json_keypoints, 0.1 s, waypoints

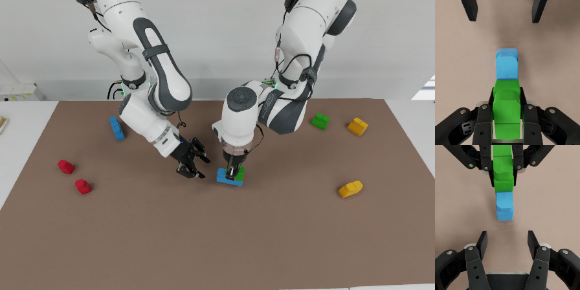R 574 -46 74, 21 65 -73, 95 -31 -1, 62. L 599 52 85, 1 2 -100, -96 28 0, 31. Camera 989 -29 791, -59 4 -81, 3 100 2
{"right": {"points": [549.7, -123.3, 162.0, 535.4, -32.9, 74.3, 613.4, -58.2, 73.8]}, "left": {"points": [598.3, 49.7, 205.0, 574.7, 59.1, 85.0, 623.8, 45.1, 85.1]}}

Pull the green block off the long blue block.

{"right": {"points": [566.3, -94.3, 131.5, 552.5, -3.6, 44.1, 630.3, -28.6, 44.0]}, "left": {"points": [608.6, 41.7, 195.1, 599.4, 44.8, 75.0, 618.4, 38.7, 75.1]}}
